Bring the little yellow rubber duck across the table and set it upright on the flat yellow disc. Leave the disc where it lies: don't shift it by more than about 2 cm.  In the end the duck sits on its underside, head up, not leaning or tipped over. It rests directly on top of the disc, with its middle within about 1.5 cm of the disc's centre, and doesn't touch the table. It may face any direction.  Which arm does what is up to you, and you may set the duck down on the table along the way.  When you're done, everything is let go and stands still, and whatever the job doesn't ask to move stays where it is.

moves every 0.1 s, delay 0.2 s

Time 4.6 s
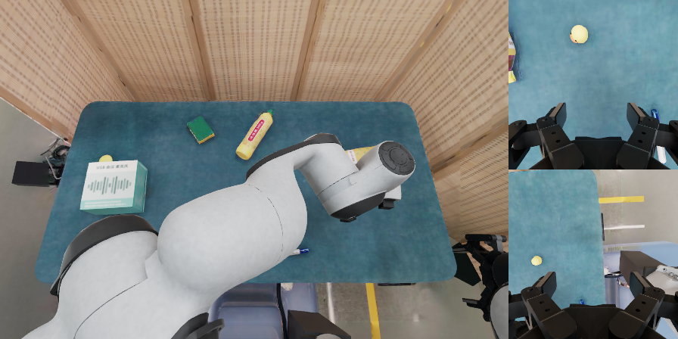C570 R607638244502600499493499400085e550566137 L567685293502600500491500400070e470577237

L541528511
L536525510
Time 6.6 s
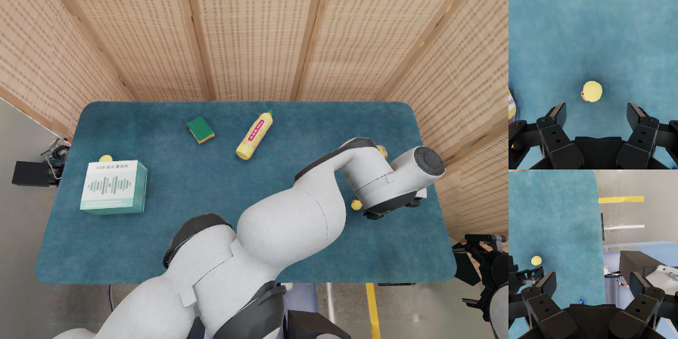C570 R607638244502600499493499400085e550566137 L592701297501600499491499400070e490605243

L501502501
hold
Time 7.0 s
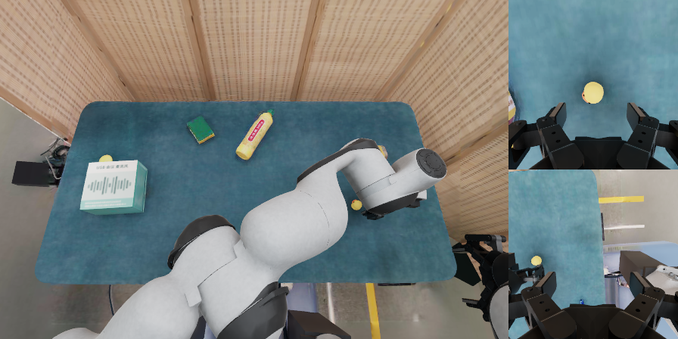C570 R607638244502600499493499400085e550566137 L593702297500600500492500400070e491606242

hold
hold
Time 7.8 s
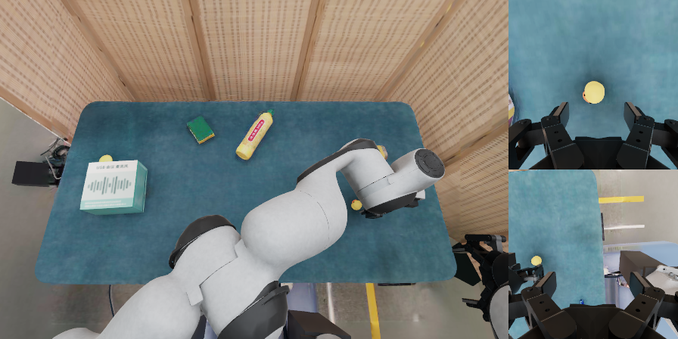C570 R607638244502600499493499400085e550566137 L592704298499600500492500400064e491608243

L507520504
L507515504
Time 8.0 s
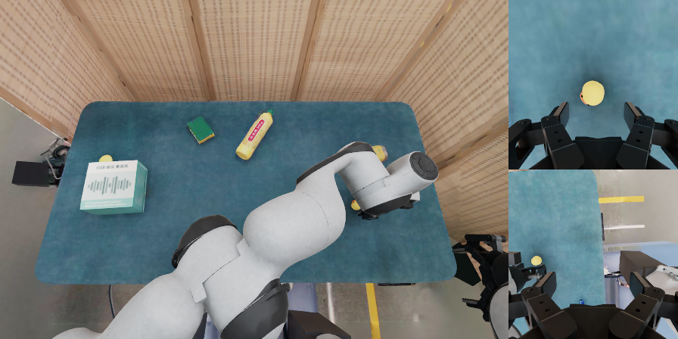C570 R607638244502600499493499400085e550566137 L591709297498600499492499400064e492610243

L507511504
L507510504
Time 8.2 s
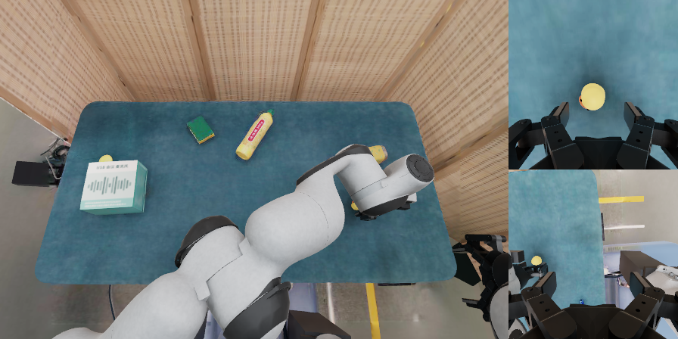C570 R607638244502600499493499400085e550566137 L591712297497600499492499400064e492612243

L507510504
L507510503
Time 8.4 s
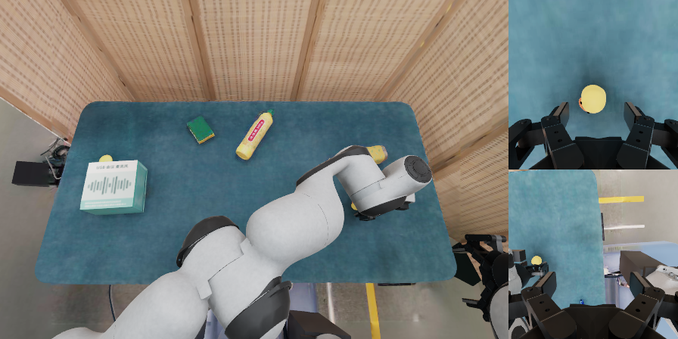C570 R607638244502600499493499400085e550566137 L591713298497600499492499400064e493613244

L506509503
L506508503
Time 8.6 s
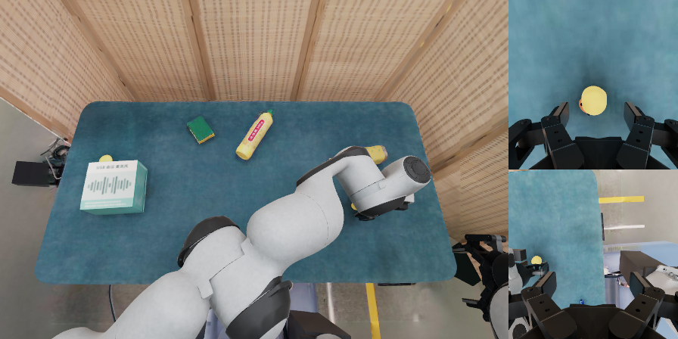C570 R607638244502600499493499400085e550566137 L591715298498600499492499400064e493614244

L506505503
L506503503
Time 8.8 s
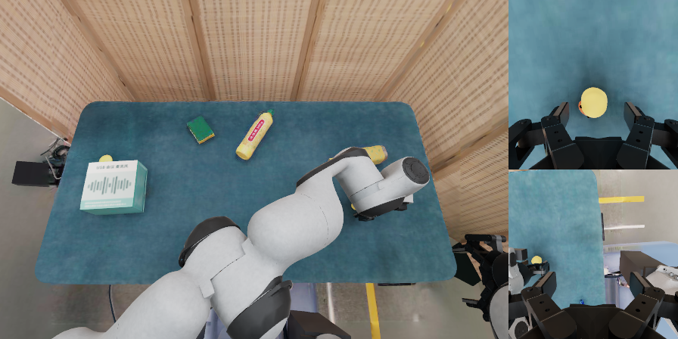C570 R607638244502600499493499400085e550566137 L592716298498600499492499400064e493614244

L506502503
L506501503
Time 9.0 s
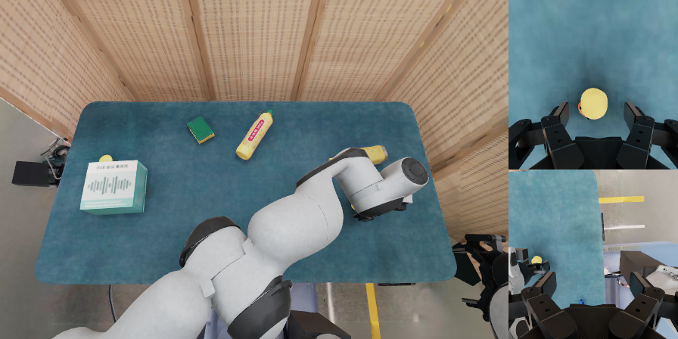C570 R607638244502600499493499400085e550566137 L592716298498600499492499400064e493615244

L504502502
L503502502
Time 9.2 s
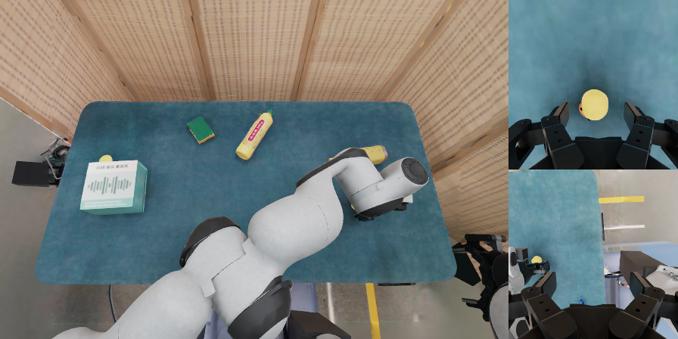C570 R607638244502600499493499400085e550566137 L592716298498600500492499400064e493615244

L501501501
hold
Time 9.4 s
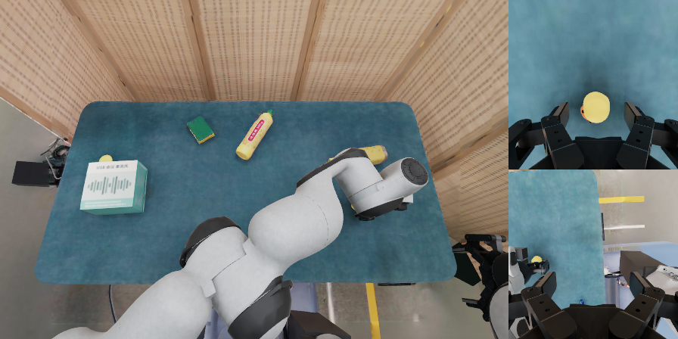C570 R607638244502600499493499400085e550566137 L593717298499600500492500400064e493615244

hold
hold
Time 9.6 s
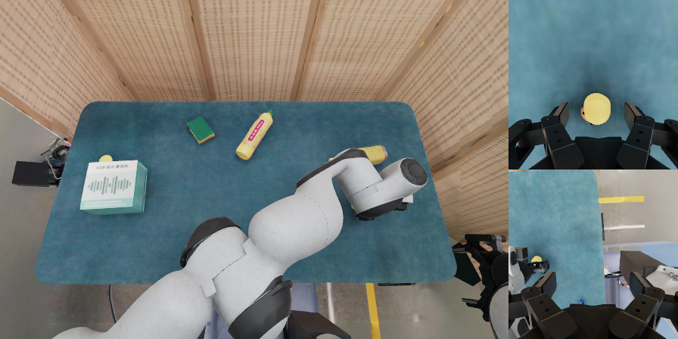C570 R607638244502600499493499400085e550566137 L593717298500600500492500400064e493616244

hold
L500500500499501500460
L500500500499501500460
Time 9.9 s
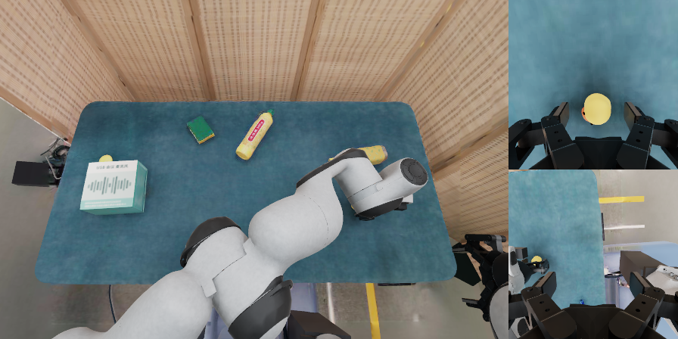C570 R607638244502600499493499400085e550566137 L593717299500600500492500400064e493616244

L499500500499501500460
L499500499499500500460
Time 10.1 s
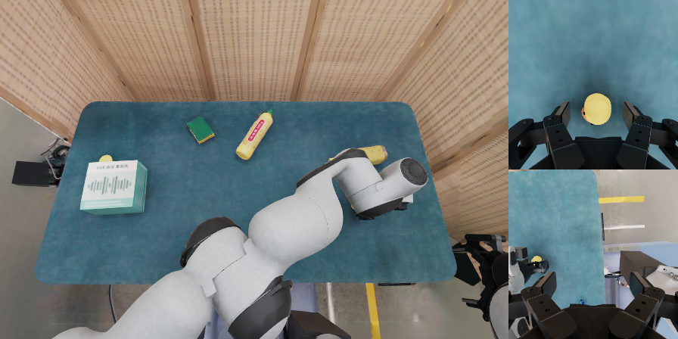C570 R607638244502600499493499400085e550566137 L593717299500600500492500400056e494616244

L499500499499500500460
L499500499499500500466
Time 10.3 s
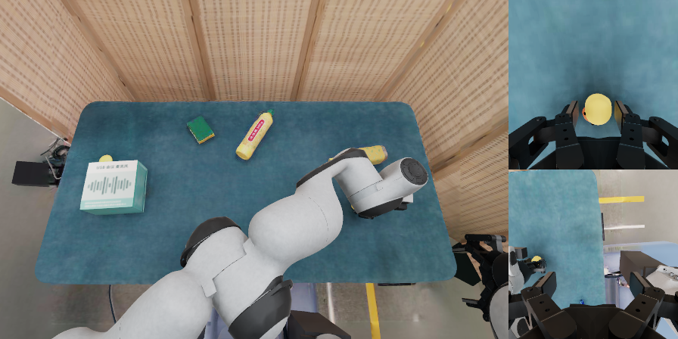C570 R607638244502600499493499400085e550566137 L593717299500600501492501400038e494616244

L499500499499500500470
L499500499499500500470
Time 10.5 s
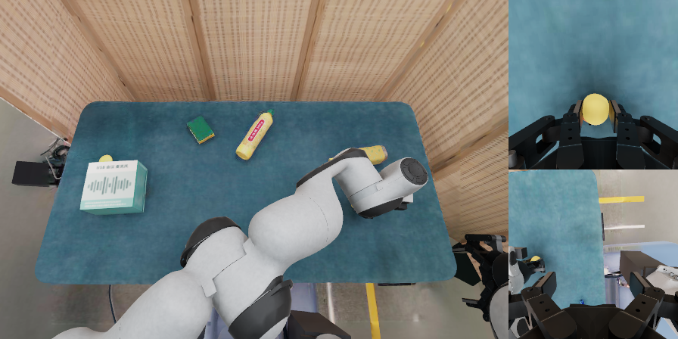C570 R607638244502600499493500400085e550566137 L593717299500600501492501400030e494616244

L499500499499500500470
hold
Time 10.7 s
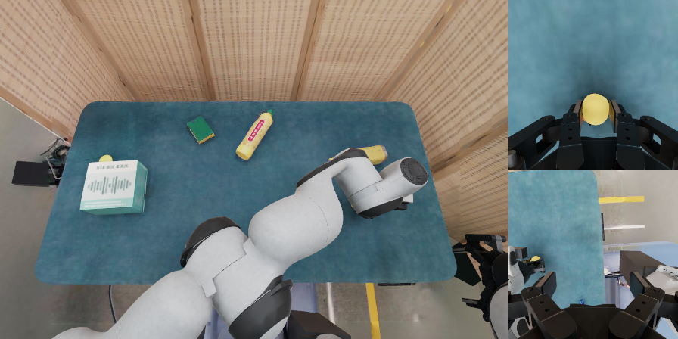C570 R607638244502600499493500400085e550566137 L593717299500600500492500400030e493616244

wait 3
L495486500499497500490
L492472500499494500490
L476455503499489500490
L461440505500485501490
L448447504500485502490
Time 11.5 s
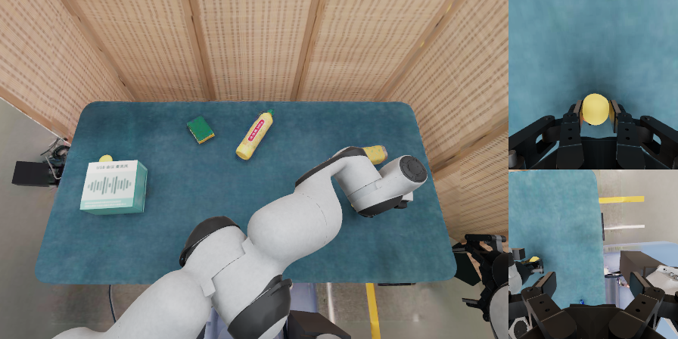C570 R607638244502600499493500400085e550566137 L593715300501600500494500400030e493614244

L440458501500486502490
L436473498500487502490
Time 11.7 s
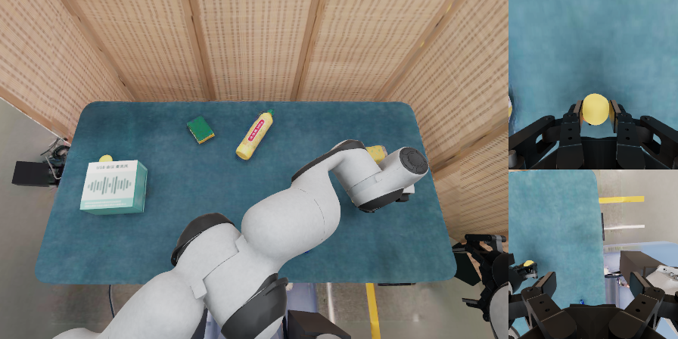C570 R607638244502600499493500400085e550566137 L590708303502600500500500400030e490609245

L448485494500489501490
L450492494500489501490
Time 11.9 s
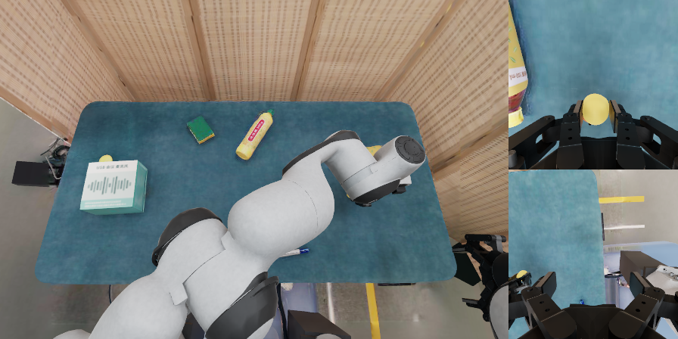C570 R607638244502600499493500400085e550566137 L583701305501600500506500400030e485601245

L450494495501489501490
L447494497501488500490
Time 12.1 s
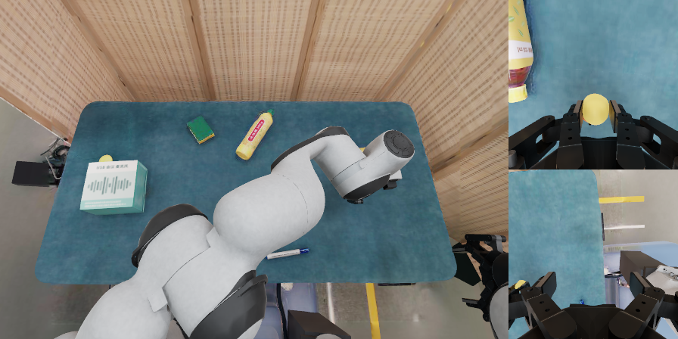C570 R607638244502600499493500400085e550566137 L575699306500600499510499401030e481595245

L454493498502490500490
L452491499502489500490
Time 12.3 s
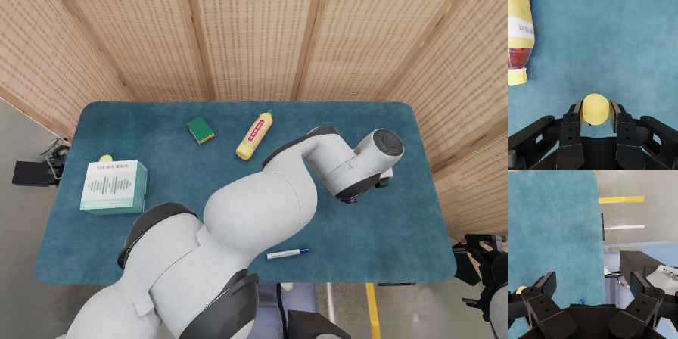C570 R607638244502600499493500400085e550566137 L570700307500600498515498401030e478592245

L450490500502489500490
L447490500502488500490
